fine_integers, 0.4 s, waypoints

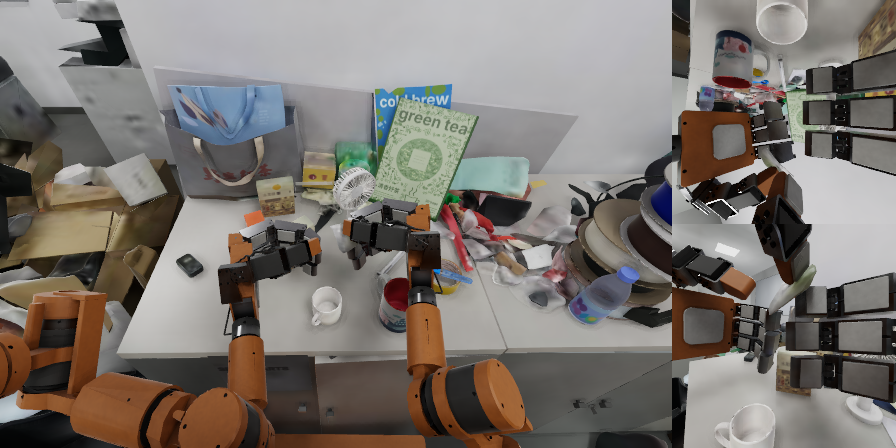R 479 -19 240, 4 100 -2, -59 4 81, 11, tips -134 -61 123, -116 -78 115, -87 -99 113, -67 -126 102. L 452 37 217, 13 -99 6, 64 4 -76, 35, tips -134 61 127, -131 104 125, -106 129 125, -82 154 114. Base. Head 0 46. Camera 85 1 656, 69 0 -72, 1 -100 1
47883,-1933,24030,-5687,18798,18162,1110,-13445,-6075,12308,-11564,-7766,11469,-8680,-9904,11329,-6747,-12570,10212,45192,3708,21743,5087,17505,-17733,3539,-13412,6127,12714,-13094,10350,12527,-10632,12932,12465,-8212,15359,11362,0,0,0,0,8034

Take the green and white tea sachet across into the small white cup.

47893,-1950,23983,-5687,18798,18162,1004,-13406,-6084,12313,-11584,-7781,11468,-8707,-9930,11343,-6769,-12592,10219,47383,1349,23971,5021,17475,-17720,3450,-13385,6112,12736,-13164,10417,12538,-10682,12982,12472,-8189,15333,11360,2,-4,-2,3,8020
